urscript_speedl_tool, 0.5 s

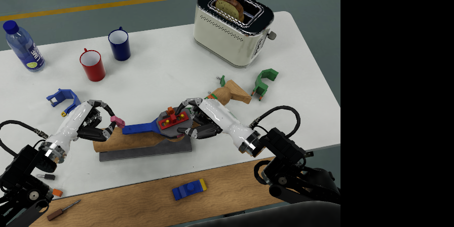R 20 621 303, -99 3 -14, -14 -27 95, 31, tips -59 124 176, -65 177 194, -64 126 142, -82 132 131, -102 138 120. L -140 642 320, 90 36 23, -22 -7 97, 13, tips 20 128 183, 22 179 192, 28 136 142, 50 141 136, 71 145 129. Camera 867, 0 89 46, 100 0 0

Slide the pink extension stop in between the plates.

speedl(in_tool([0.000, 0.000, 0.000, 0.00, 0.00, 0.00]), a=5) # right
rq_move(154) # right
set_thumb([0.000, 0.000, 0.000]) # right
set_index([0.000, 0.000, 0.000]) # right
set_middle([0.000, 0.000, 0.000]) # right
set_ring([0.000, 0.000, 0.000]) # right
set_little([0.000, 0.000, 0.000]) # right
speedl(in_tool([-0.095, -0.053, 0.091, 0.01, -0.16, 0.24]), a=5) # left
rq_move(255) # left
set_thumb([0.000, 0.000, 0.000]) # left
set_index([0.000, 0.000, 0.000]) # left
set_middle([0.000, 0.000, 0.000]) # left
set_ring([0.000, 0.000, 0.000]) # left
set_little([0.000, 0.000, 0.000]) # left
